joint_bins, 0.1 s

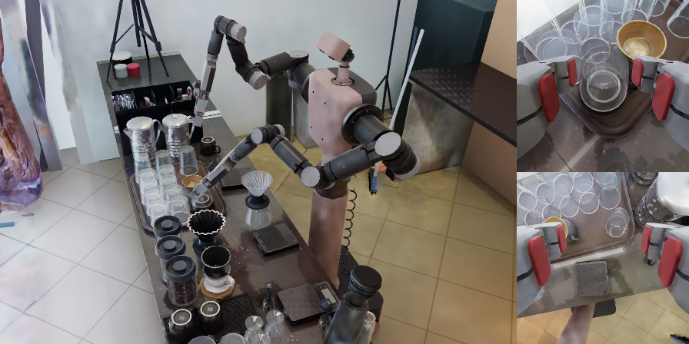R joints -4 107 -107 68 15 -137 -132, 499 -332 301, 29 -1 -96, -28 -96 -7, 106. L joints -139 -115 151 -64 -17 71 -27, 574 -68 118, 46 -45 -76, -71 -71 0, 82. Camera 883 1471 1266, -29 -77 -56, -94 35 0

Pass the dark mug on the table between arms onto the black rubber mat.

128 128 128 128 128 128 128 255 128 128 128 128 128 128 128 215
